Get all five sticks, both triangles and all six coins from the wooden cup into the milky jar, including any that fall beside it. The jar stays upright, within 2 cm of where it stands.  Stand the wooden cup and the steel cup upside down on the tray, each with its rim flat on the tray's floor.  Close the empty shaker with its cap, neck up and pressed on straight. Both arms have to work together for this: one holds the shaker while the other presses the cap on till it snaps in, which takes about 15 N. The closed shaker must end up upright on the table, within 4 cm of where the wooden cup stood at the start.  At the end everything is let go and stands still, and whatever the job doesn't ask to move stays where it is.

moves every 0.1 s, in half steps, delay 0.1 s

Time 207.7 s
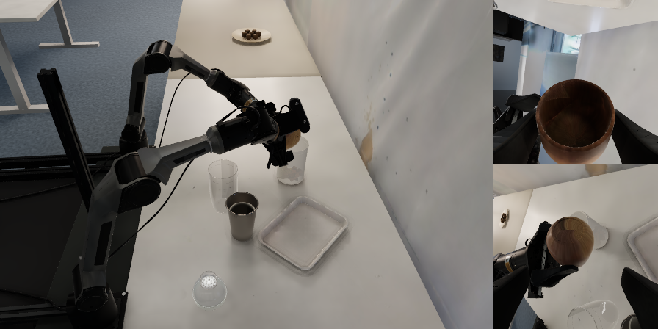C540 R517641448525563573534565432100 L523654465558515420578517560074

L491490484510502497490
L493492486510502497490
L492492488509502499490
L494494493507502499490
L500500500504500500490
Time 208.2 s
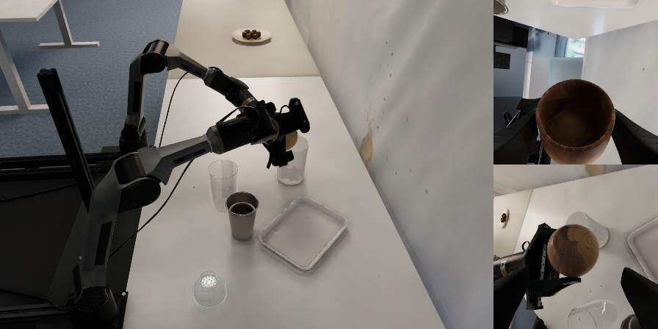C540 R517641448525563573534565432100 L521652461555518418581513557074

L504506506502498501490
L504506506
L502506505
L503506503
L503506503
L503506503
L503506503
L503506503
L503504503
L501504503
L501504503
L501504503
L501504503
L501504503
L501504503
R504502506 L501504503
R508504512501500498500 L501504503
R514512525 L502504501
R520526536498498499500
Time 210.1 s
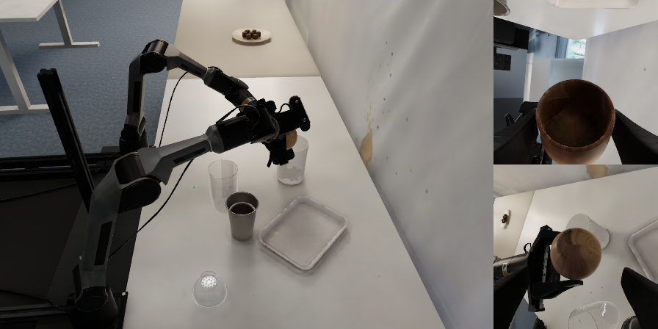C540 R518640448526562574535565433100 L521652461555519419581513557074

R522534543
R520536542
R516532535
R514526529
R514522525501504498500
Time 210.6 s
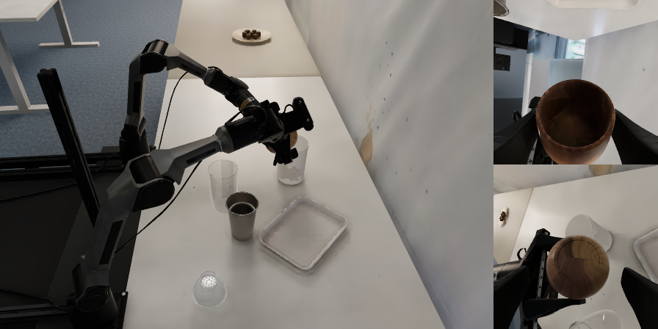C540 R520645455524563574537565433100 L521653461555519419581513558074

R513518522
R513518520
R509518516
R507516514
R507514514
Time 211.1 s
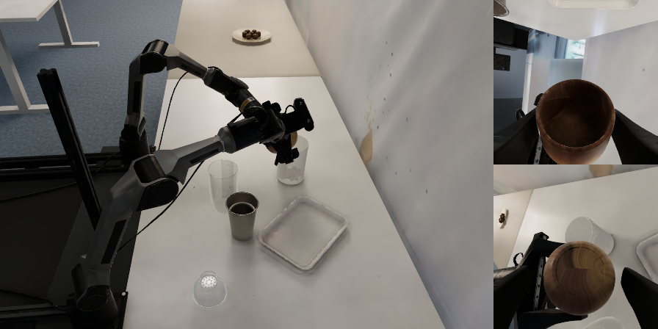C540 R522647458526562574537564433100 L521653461555519419581513558074

R506512507
R504508501
R502508501500500500460
R502510501499500502460
R502508501499500502460
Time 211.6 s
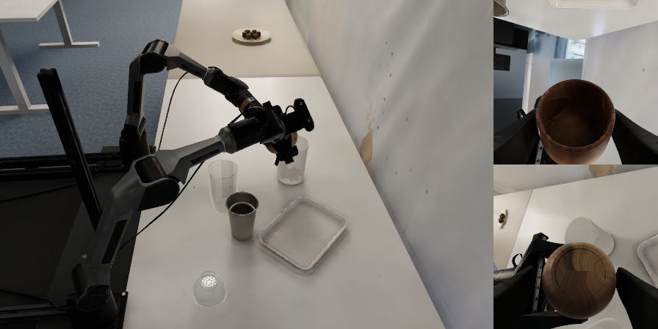C540 R522647458526563574537564433081 L521653461555519419581513558074

R500504504500500500460
R500504504500500500460
R500504506500500500460
R500504506
R500504504
R500504504
R500504504
R500504506
R500504506
R500504504
R500504504
R500504504
R500504504
R500504504
R500504504
R500504504
R501504503
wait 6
L500500500500500500526
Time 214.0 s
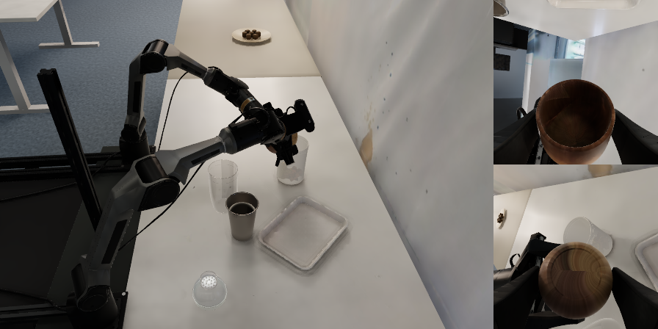C540 R522648458526563573537564432075 L521653461555519419581513558074

L500500500500500500526
L499500502500500500521
hold
R499496497
R499496497
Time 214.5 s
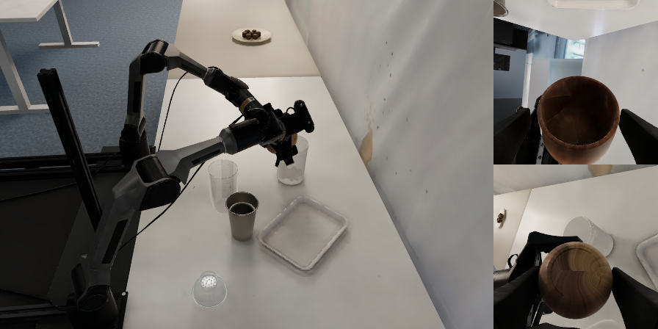C540 R522649459526563573537564432075 L521653461555519419580513558098

R499496497
R499494497 L493498506
R499496497 L489496513
R505504493498502499490 L477492530
R511510487495502496490 L467484545497500501500
R529532477487504489490 L461480549493500506500
R543548468480506481490 L461480545489498511500
R540540471483506484490 L470484527489498511500
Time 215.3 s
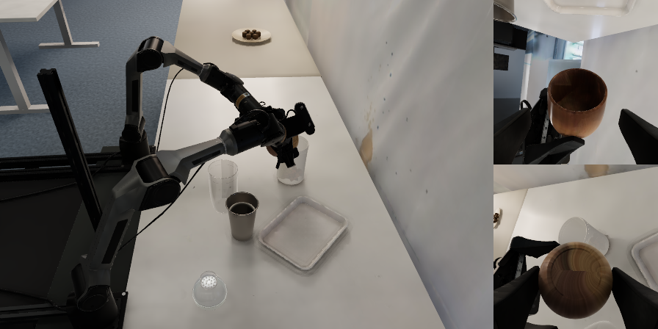C540 R524652458528564571538561430075 L517652468556520420579516559098

R544546466481506484490 L477488515488498515500
R550550462480506481490 L480490507484496519500
R553552459478506478490 L481490505483494521500
R557558454475506477490 L481490503480494524500
R560560453475506477490 L482490502477492525500
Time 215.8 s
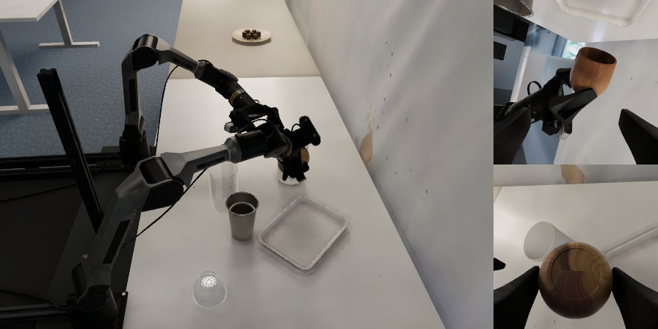C540 R532663452538570561542546421075 L513652471556520420574530560098

R557558454475504477490 L484490502477492525500
R557558454475504475490 L485490500477492525500
R558558452475504475490 L487486501477492525500
R557556454475504475490 L487486501477490525500
R555558453475504475490 L486488499474490526500
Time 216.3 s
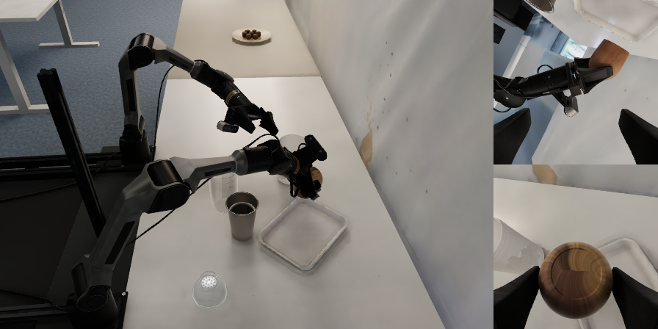C540 R542676444550572548545525415075 L510652471557521420564549559098

R553560454475504475490 L486490499474490528500
R546552460478502478490 L487490499477490525500
R539552466482500480490 L486490499474490528500
R534554473484500481490 L482490497471488534500
R525550480491500486490 L480492496467488539500
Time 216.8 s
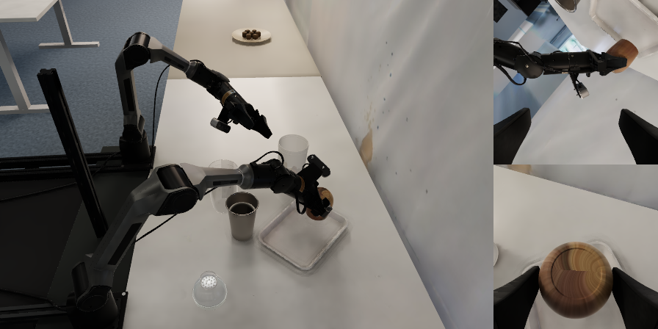C540 R550689438560571537548506412075 L506653471558520421549568554098

R517546485495502491490 L478492496467488539500
R508546490497502497490 L479492494467488539500
R504546491497502501490 L477492493467488541500
R504534491 L476492495467488541500
R501526492 L476494495465488540500
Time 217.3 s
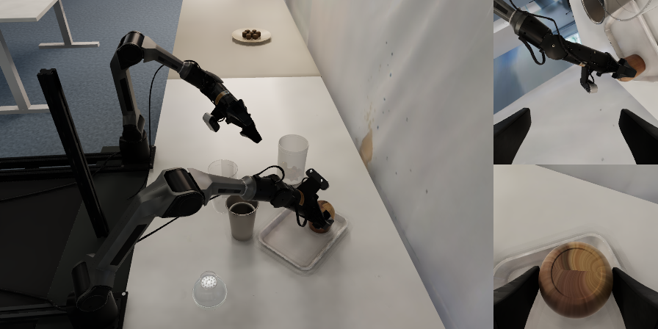C540 R552699436563569535548500412075 L502653470559521422524588541098

R499516491 L476494495465488540500
R501506492499502502490 L476494495465488540500
R499508491499502504525 L474494494467490541500
R499510491499502504525 L474494494467490541500
R499510491499502504521 L474494494467490541500
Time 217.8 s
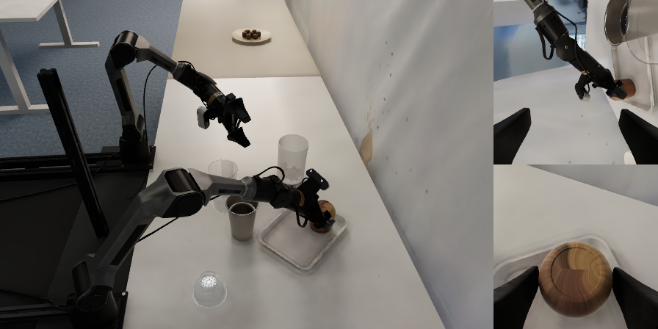C540 R552699436564568535548500412087 L496653469559521422496597523098

R499508491 L474496494467490541500
R499506491 L474496496466490542500
R499506491 L474496496466490542500
R499506491 L472496495466490542500
R499506491 L472498495467490541500
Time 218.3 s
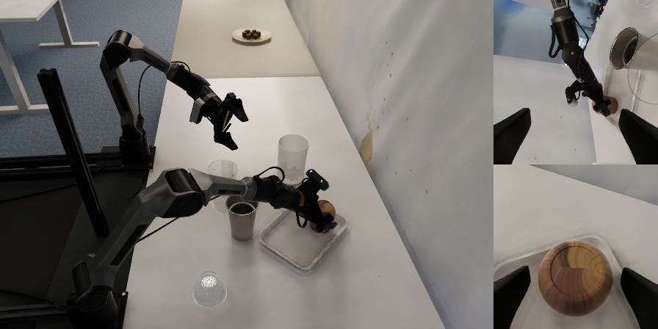C540 R552699436564569535548500412099 L491654468559522422468595502098

R499506491 L470500494467490541500
R500506494 L469500496469490541500
R500504494 L469500496468490543500
R500502496 L471500497468490543500
R501502496 L471504497468490543500
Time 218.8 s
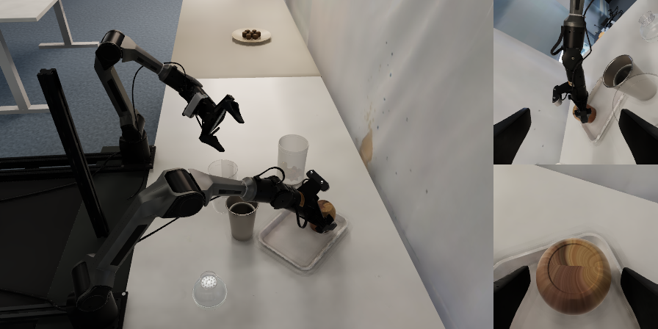C540 R552700436563569534548500412099 L485655467558523422444581482098

R501502496 L469508496470490542500
R501502496 L469512496470490542500
L469514496472490543500
L471516497471488545500
L473518498471488545500
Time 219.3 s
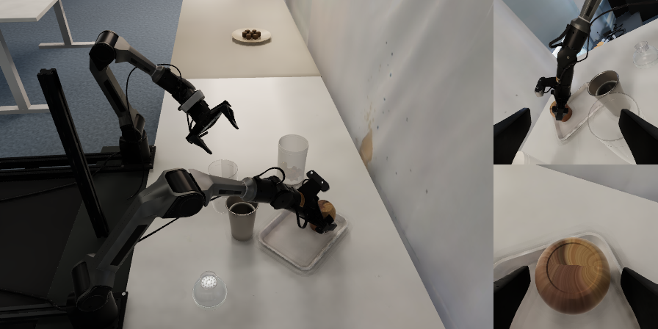C540 R552700435563570534547500412099 L479658467557525422426557464098

L475524499472488543500
L477528497474488543500
L482530497474488543500
L486530499474488543500
L492520499480490529500
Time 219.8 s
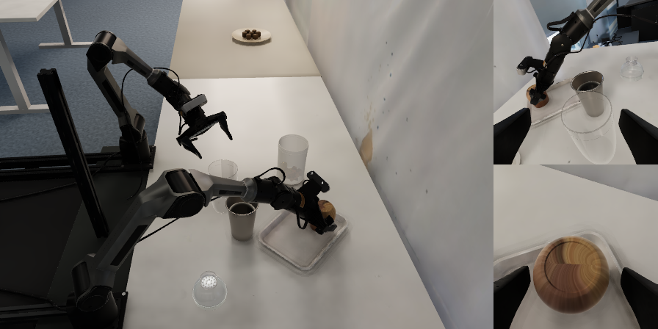C540 R552700435563570534547500412099 L474664466555529422417526451098

L496520499483492526500
L499522497486492525500
L499524497486492525500
L496524499487492523500
L498516499491494516500
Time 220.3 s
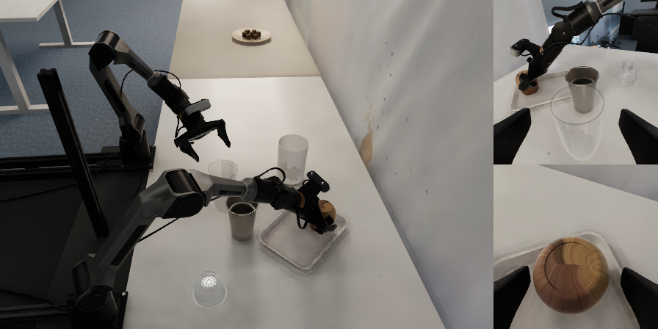C540 R552700435563570534547500412099 L472668466554531422417508445098

L500512500492494514500
L503512499492494514500
L503504499493496508500
L504496500495498502500
L504494500
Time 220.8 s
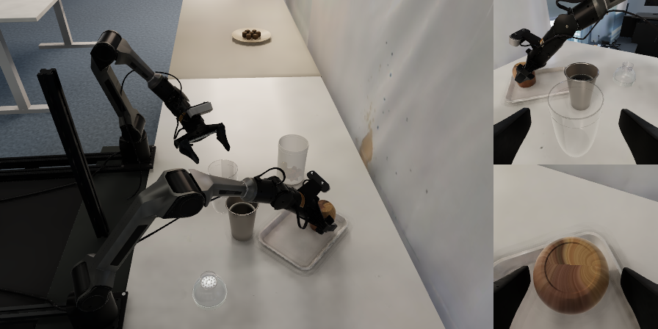C540 R552700435563570534547500412099 L472670466554533423418501443098

L503494499
L503494499
L503494499
L503494499
L503494499
L503494499
L503494499
L503496499
L503496499
L503496499
L501496498
L501496498
L503496499
L503496499
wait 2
R496496499 L505500493
R493490497 L509504488
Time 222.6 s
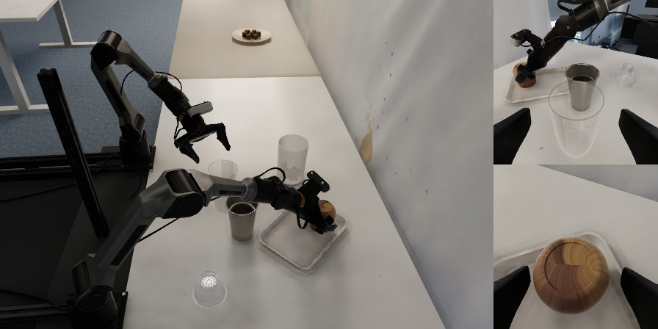C540 R552700435563570534547500412099 L473669466555532423418500442098

R484474491 L517516474
R475460488 L525526465500502496500
R464442481 L531538461
R458432475 L533542459
R448436464499502504500 L531534465
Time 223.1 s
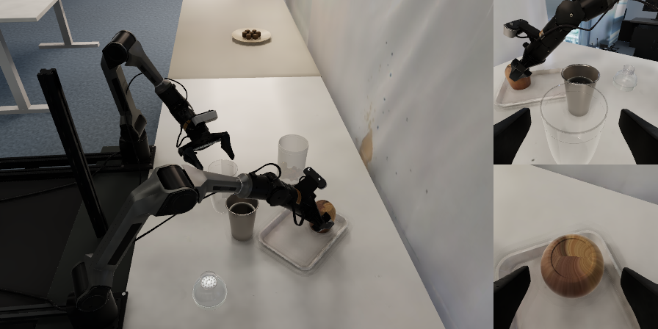C540 R548695433563570534547500412099 L476674460553531421418498443098

R441444453497502507500 L527524470
R450458458497502507500 L520514478
R446470453497504507476 L512510485
R440476450496504509476 L506508491
R434478444498506510487 L503506493
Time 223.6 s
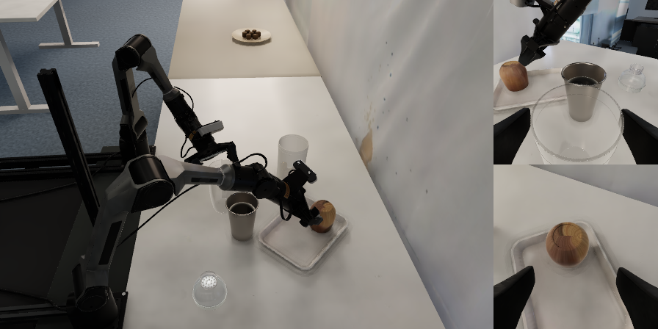C540 R538685425561573531546500411082 L481679455554530422418499443098

R431478440498506510500 L500504496
R431480440498506510500 L498502499
R429484441496506509500 L495502502
R429488441496506509500 L495502502
R426490443496506509500 L496502500
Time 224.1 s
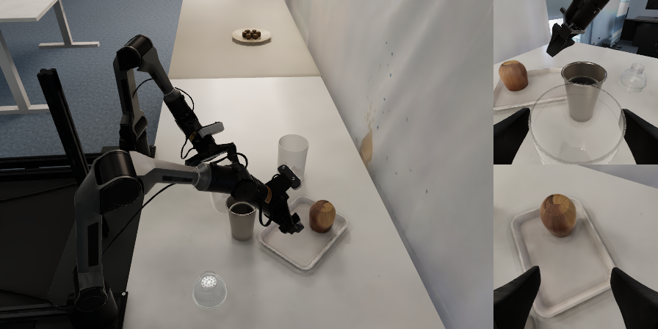C540 R525680413557577527543500409076 L481679454554530422418499443098

R427492441496506509500 L494502500
R424494442498506510500 L494502500
R423498444498506510500 L496502500
R422500447496506509500 L494504500
R419504450498506510500 L494502500
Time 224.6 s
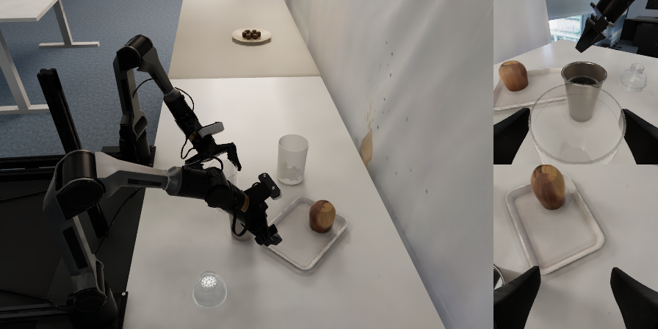C540 R511678401554581523538500408076 L481679454554530422418499443098

R419506450498506510500 L494502500
R419508450498506510500 L496502500
R418510452499506508500 L496502500
R417512454499506508500 L494502500
R417514454497506507500 L494502500
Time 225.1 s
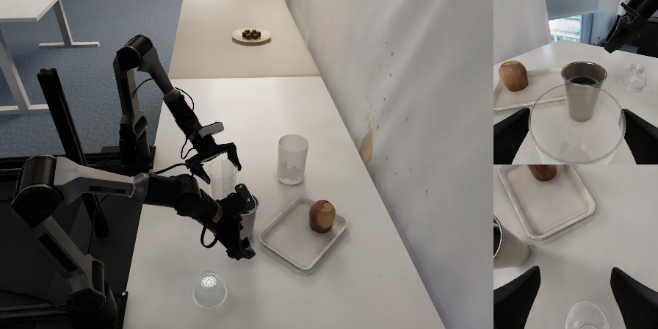C540 R495678391550585519534501406076 L481679454554530422418500443098

R416516456500506506500 L494502500
R416518456500508506500 L494502500
R417520459500508506500 L494502500
R442516473500504504500 L494502500
R449518476499504504500 L496502500
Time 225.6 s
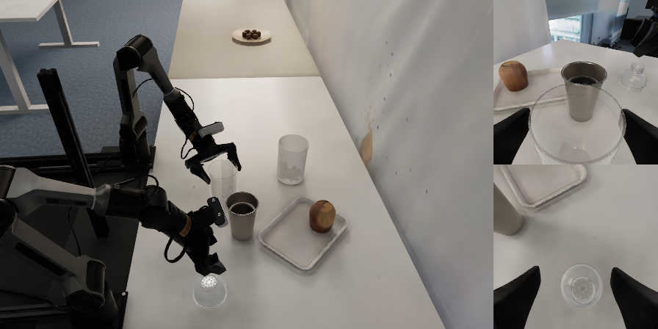C540 R479680382548586516530501405076 L481679454554531422418500443098

R453518477
R451518476499504504500
R457518479499504504500
R464516483
R473512487
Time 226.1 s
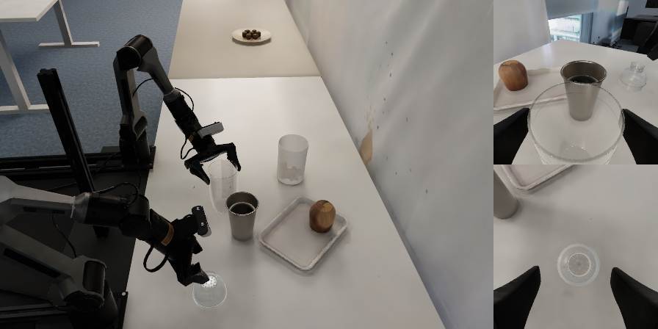C540 R471683378548587514527501404076 L480679454554531422418500443098

R477512489499502504500
R478510491
R477512493
R480512492
R488508497
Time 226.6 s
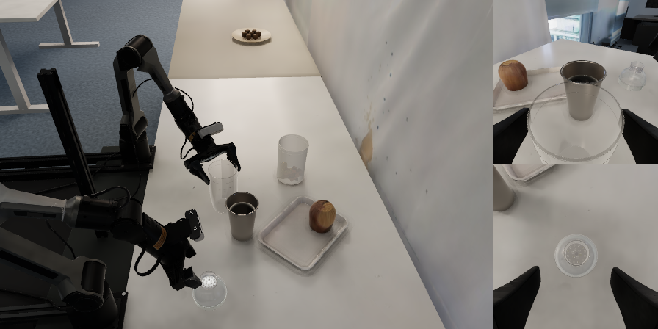C540 R468684376547587513526500404076 L480679454554531422418500443098

R497502503502500501500
R499500504
R499502504
R499502504
R497502503
R499502504
R499502504
R499502504
R499502504
R499500504
R497502503
R499502504
R499502504
R499502504
R503508503 L500500500502500501460
R509512506 L500500500502500501460
R520528508501502498500 L500500500502500501460
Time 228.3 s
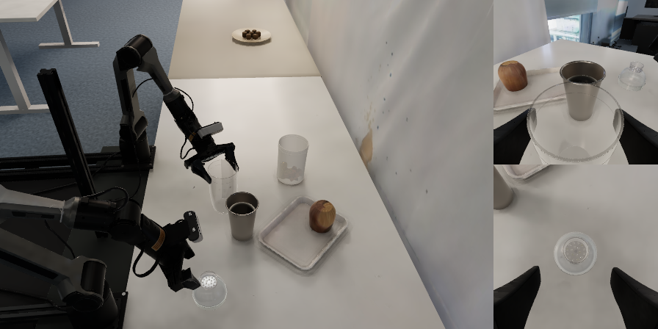C540 R467684376547587513526500403076 L480679454554531422418500443085

R530540510 L502500501500498500460
R532550511 L502500501500498500460
R529548507
R524540505
R515534506 L503502503
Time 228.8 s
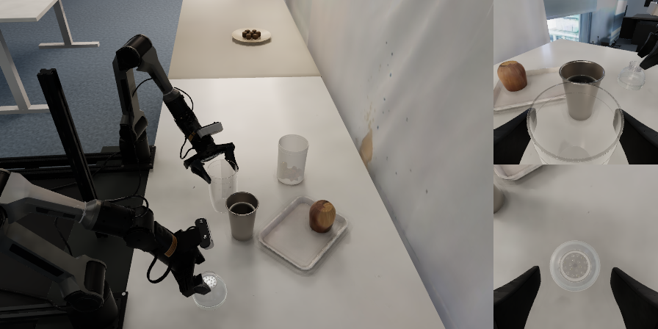C540 R473691377547587512525500403076 L480679454554531422417501444085

R509530506499498502500
R504528506
R502526505
R500520504
R499516504
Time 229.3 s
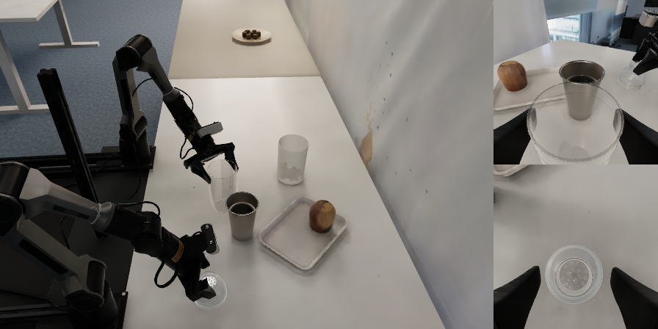C540 R475696377547587512525500403076 L480679454554531422417501444085

R499514504
R501508503
R504500501503500499500
hold
hold
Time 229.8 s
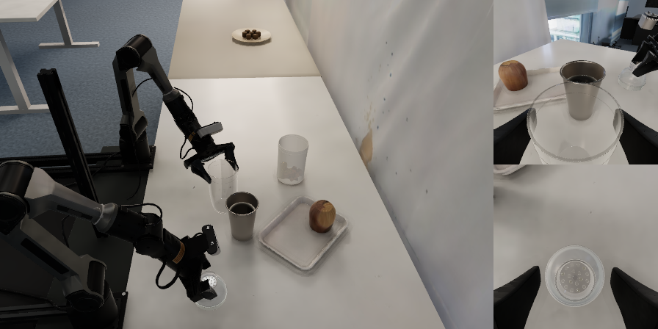C540 R476697378547587513526500403076 L480679455554531422418500443085

hold
hold
hold
R502500501500502500460
R500502500500500500460
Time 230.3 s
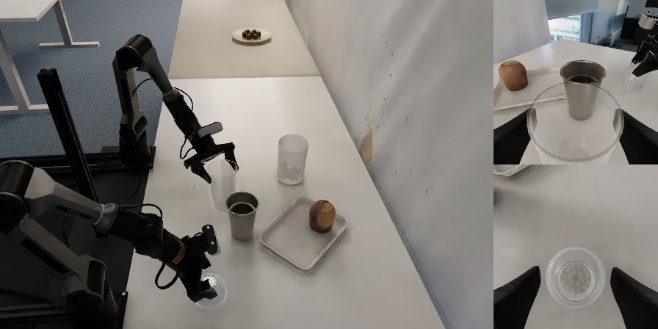C540 R476697378547587513525501403069 L480679455554531422418501443085

R500502500500500500460
R500502500498500499460
R500502500498500499462
R500502500500500500462
R498502499499498502462
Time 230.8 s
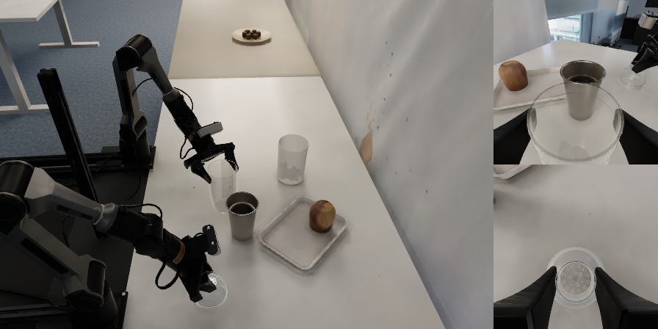C540 R476697378548587513524501403039 L480679455554531422418501443085

R497496501
R497488501
R501466507
R506446513500496500490
R513418531500490500490
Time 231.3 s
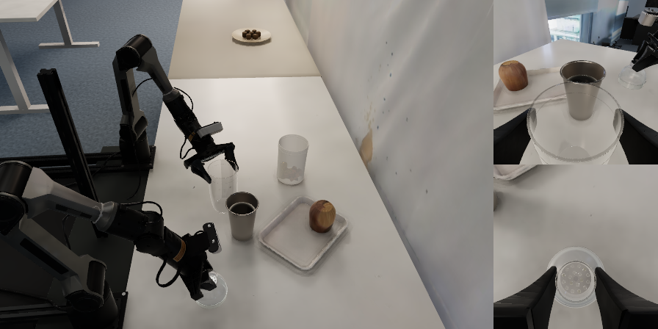C540 R477694378547587513525501403039 L480679455554531422418501443085

R517404543500482500490
R522396563499478502490
R522394573501474503490
R521400588503474503490
R517410593502474505490
